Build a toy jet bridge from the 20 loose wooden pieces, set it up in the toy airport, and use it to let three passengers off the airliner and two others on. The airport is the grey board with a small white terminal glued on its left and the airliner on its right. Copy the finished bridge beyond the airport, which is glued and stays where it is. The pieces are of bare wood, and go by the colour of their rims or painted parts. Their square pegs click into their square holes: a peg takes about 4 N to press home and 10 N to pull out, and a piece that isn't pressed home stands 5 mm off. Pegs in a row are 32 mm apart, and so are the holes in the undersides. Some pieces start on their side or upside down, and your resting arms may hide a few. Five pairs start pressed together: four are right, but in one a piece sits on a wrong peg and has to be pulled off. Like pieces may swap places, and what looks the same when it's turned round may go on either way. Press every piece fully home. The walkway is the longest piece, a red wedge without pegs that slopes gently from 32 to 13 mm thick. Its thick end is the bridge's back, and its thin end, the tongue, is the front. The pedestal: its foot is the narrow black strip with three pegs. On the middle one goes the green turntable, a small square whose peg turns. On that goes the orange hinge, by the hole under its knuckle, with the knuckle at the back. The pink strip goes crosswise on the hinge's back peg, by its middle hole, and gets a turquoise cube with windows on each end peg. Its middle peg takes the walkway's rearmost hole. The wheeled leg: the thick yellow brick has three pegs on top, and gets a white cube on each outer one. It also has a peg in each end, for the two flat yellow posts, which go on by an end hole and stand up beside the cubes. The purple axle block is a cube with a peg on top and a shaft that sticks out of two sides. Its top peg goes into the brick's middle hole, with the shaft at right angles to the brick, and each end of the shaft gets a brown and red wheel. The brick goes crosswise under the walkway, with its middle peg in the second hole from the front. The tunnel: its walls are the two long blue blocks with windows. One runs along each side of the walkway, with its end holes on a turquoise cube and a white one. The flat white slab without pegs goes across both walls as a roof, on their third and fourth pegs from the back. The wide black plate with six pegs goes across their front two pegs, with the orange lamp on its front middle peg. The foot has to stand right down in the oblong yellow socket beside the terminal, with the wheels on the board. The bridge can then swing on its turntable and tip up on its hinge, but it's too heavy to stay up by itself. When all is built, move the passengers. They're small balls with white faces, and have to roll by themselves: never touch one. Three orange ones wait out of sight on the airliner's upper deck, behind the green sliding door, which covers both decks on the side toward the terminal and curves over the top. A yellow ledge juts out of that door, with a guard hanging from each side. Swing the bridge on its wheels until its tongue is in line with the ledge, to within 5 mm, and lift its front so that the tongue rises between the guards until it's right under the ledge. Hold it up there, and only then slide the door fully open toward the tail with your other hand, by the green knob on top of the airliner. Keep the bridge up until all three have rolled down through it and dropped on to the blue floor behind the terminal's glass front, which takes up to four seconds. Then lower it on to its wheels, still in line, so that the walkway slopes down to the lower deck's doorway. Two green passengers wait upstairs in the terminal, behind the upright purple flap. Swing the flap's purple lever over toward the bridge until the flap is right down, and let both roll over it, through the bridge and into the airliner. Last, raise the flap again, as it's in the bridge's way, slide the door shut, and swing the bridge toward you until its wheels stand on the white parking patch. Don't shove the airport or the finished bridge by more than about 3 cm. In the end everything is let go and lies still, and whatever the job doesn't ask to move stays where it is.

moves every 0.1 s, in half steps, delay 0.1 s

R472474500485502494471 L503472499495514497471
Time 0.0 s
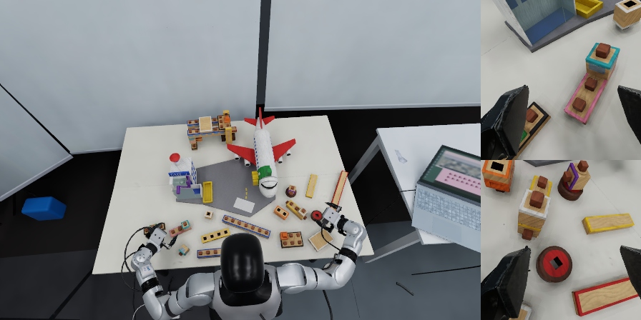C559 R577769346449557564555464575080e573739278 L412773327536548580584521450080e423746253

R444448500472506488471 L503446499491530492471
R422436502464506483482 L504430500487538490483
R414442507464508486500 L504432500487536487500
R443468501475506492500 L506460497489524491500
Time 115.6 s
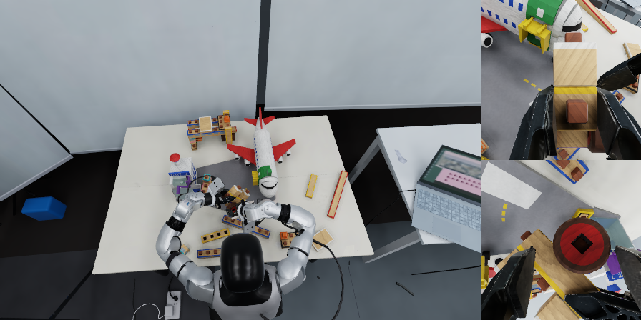C559 R484749343458582540413477456071e548722320 L482742354579549536551479417031e426727300

R515470483481506533500
R506482490479506536500
R504490498477506540480
R503490499478506541480
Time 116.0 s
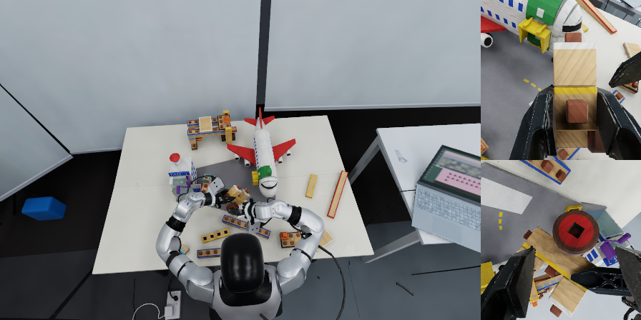C559 R487745341446577533417458463068e555722316 L482742354579549536551479417031e426727300

R506490501481506535487 L482512480501506510490
R509488505484508530500 L462526459500510519490
R511490504485506529500 L447536445501514526490
R508492502489504519500 L465528461500510519490
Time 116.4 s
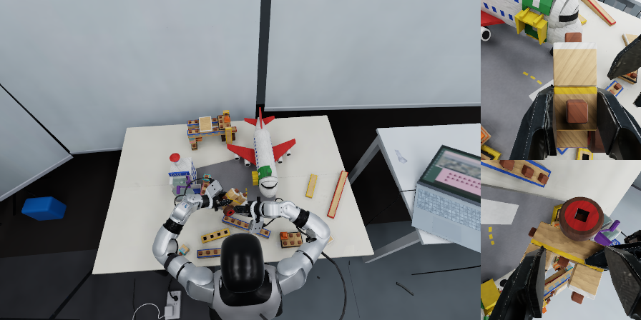C559 R488745341433568528426438472052e560726312 L478744350578553534549482415031e423726297

R510492503489504519500 L466526459500510519490
R513492505488506523500 L459528452500512523490
R519494507486508524500 L446534447499512530490
R521490508486510527500 L449534444499514530490
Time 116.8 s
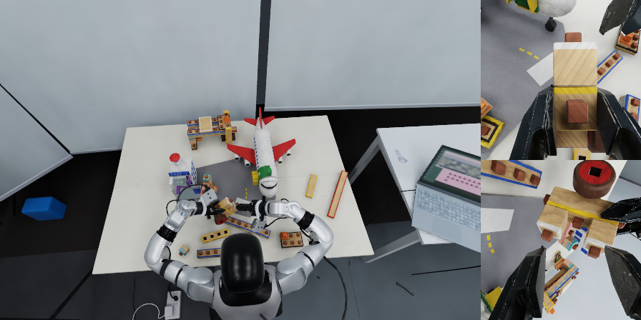C559 R490745342426562526433428480052e563727308 L471748342573562529545488412031e419723290

R523488509485510529500 L449536442496514530490
R523490509486508527500 L453532446497512528490
R524488510487508530500 L453532446496512530490
R529490510486510531500 L449532442495512532490
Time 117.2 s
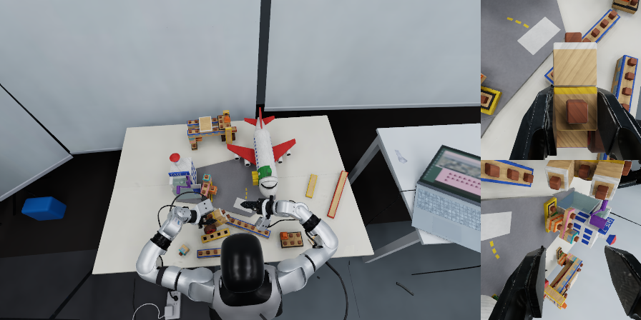C559 R494745344419552526444418490052e566729304 L463753332564573523539494408031e415718282

R527490509486510527500 L452530448494510529490
R530486513485510529500 L457536451494510526490
R536486514484512535500 L459546455494510526490
R545488518480516537500 L466548468495506520490
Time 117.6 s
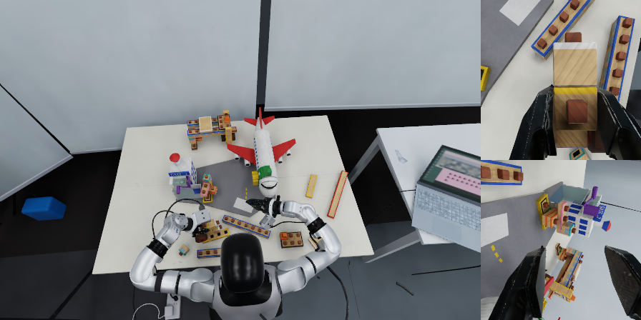C559 R499745346413540527458409500052e569730300 L456757324553583517533498406031e414713275

R547486519481516540500 L481540484498502511490
R549482520483518541500 L488526497
R549484520483518541500 L489516498
R547484519481518540500 L489510498
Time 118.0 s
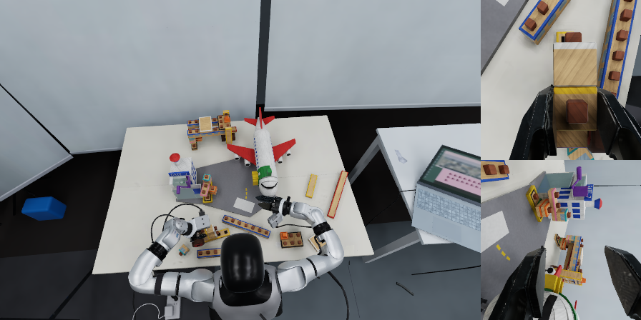C559 R508745349409525534479403515052e571732295 L454762321549586515531500405031e414712273

R548484521481520540500 L488510497495496504490
R549486520481522540500 L489510496496496502490
R549486520481522540500 L489510496496496502490
R549484520481522540500 L492506498
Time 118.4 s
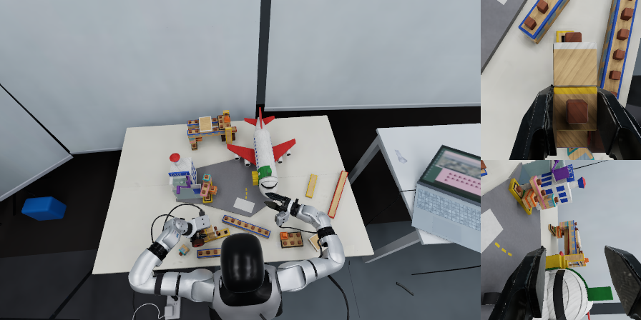C559 R516744352410510543502404527052e571735292 L454763321549586515531499405031e414712273

R551484521482524538500 L495502501
R551486521482524538500 L495502501
R550486522482526538500
R551486523482526538500
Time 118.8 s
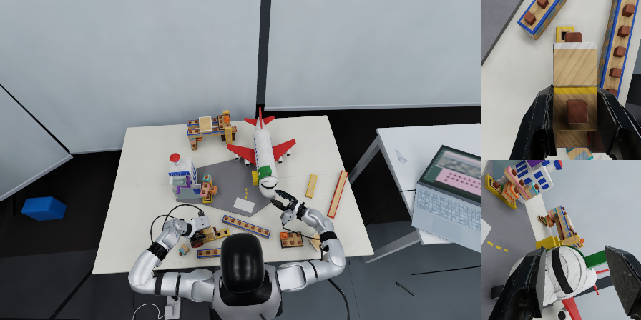C559 R524744356416497555526410535052e572736289 L453763321548586515532499405031e414712273

R552488522481528535500
R554488523480528534500
R552490522480528534500
R552486522481528533500
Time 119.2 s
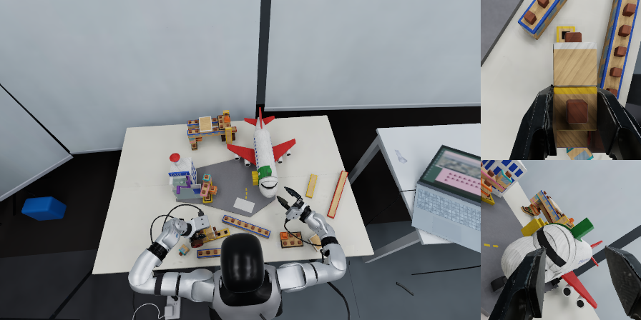C559 R532743359428489569549422539052e572737286 L453763321548587515532499405031e414712273

R552488522481530533500
R552490522480530530500e506496478
R551490521480530530500
R552490522480530530500
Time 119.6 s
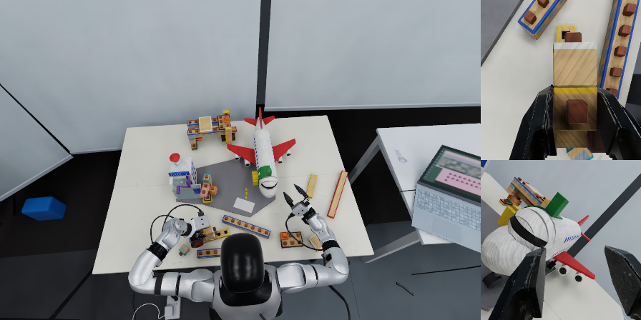C559 R541743363444487582568436537052e573736282 L453763321548587515532499405031e414712273

R551492521478528529500
R552492522478530529500
R553494520476530528500
R552496519476530525500
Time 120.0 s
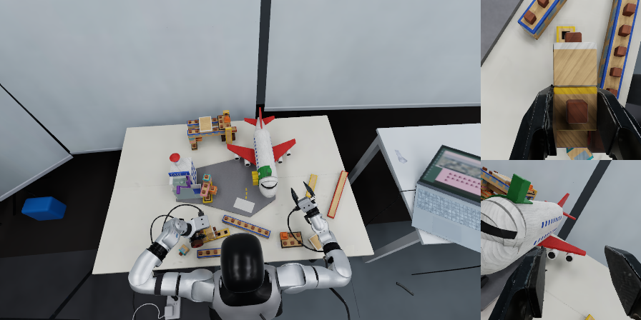C559 R550742366462490592583453530052e575734280 L453763321548587515532499405031e414712273

R552498519476530525500
R547502519476530525500
R547506519474532524500
R544514517472530523500
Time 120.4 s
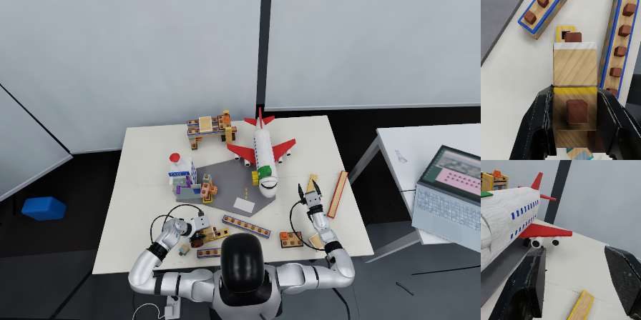C559 R559742370481499598593469518052e576731280 L453763321548587515532499405031e414712273

R542520516473530521500
R538528514473530521500
R535534511473532521500
R530550508472530520500
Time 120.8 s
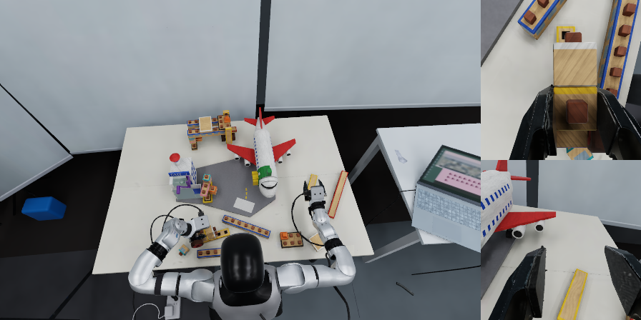C559 R567746373499512599599484503052e576729282 L453763321548587515532499405031e414712273

R525564505470530519500
R522586502466530517500
R519594500466530515500
R511570497476520509500
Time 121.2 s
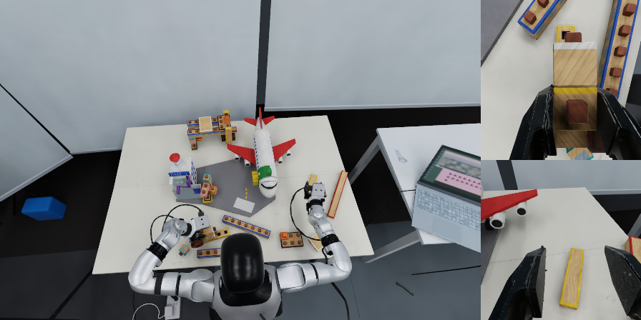C559 R571755374515528595599495486052e574732286 L453763321548587515532499405031e414712273

R510564494477516507500
R509558496480516507500
R505560499481516509500
R506548497485512505500
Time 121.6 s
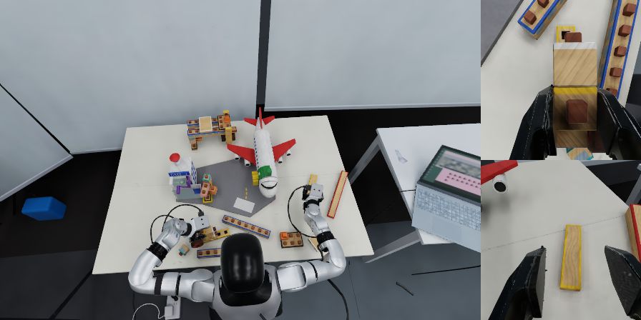C559 R572766374523540589597499476052e572736289 L453763321548587515532499405031e414712273

R506538497489508503500
R504530500492506502500
R502526504493504500500
R502522504496502500500
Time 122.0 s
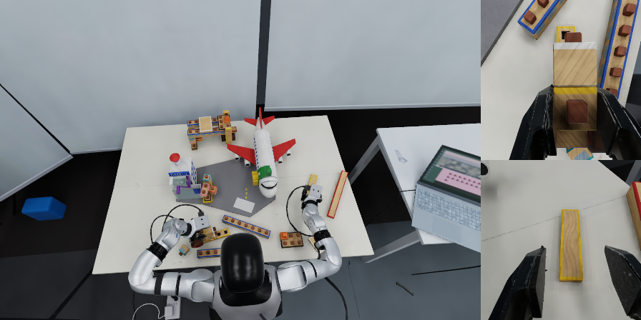C559 R573772375526546585595501470052e570739291 L453763321548587515532499405031e414712273

R503520502496502500500
R503516502
R501514505498500499500
R501512505498500499500
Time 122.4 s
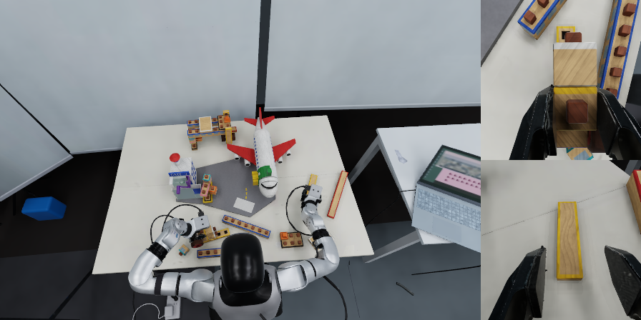C559 R574776375528549583594501467052e568740293 L453763321548587515532499405031e414712273

R501506503
hold
hold
hold
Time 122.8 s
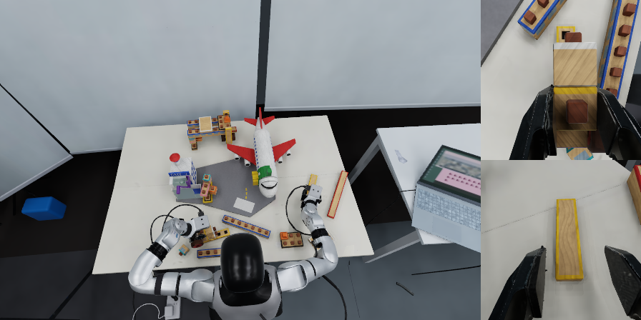C559 R574777375529550582594501466052e568741293 L453763321548587515532499405031e414712273

hold
hold
L500504500
L500508500
L500510500
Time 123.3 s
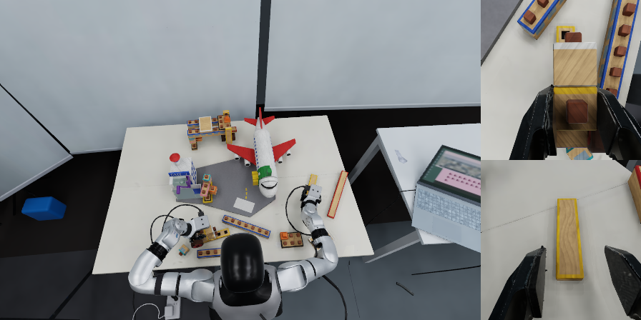C559 R574777375529549582594500467052e568741293 L453763320548587515532498405031e414712273

L500510500
L502508501
L502508501
L502508501
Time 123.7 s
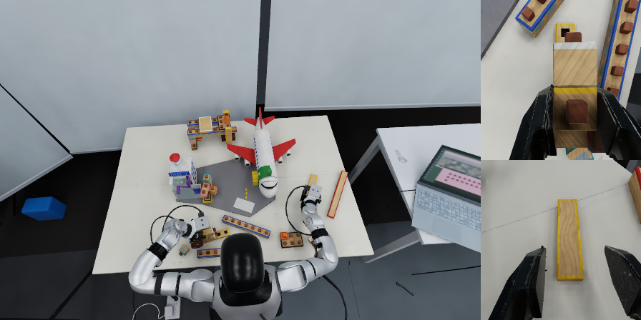C559 R574777375528549582595500467052e568741293 L452765320548587515532498405031e414712273

L502510501
L502510501
L500510500
L500510500
